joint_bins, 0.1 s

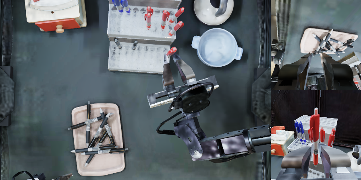R joints 18 5 25 -83 88 121, 89 -81 262, 95 28 -13, 28 -96 -1, 9. L joints -56 10 21 37 66 -96, -235 172 106, 33 -45 -83, 91 39 14, 16. Camera 1 1 852, 2 -1 -100, 1 -100 1

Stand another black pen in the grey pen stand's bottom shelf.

120 128 129 124 121 128 0 135 127 127 122 123 141 111
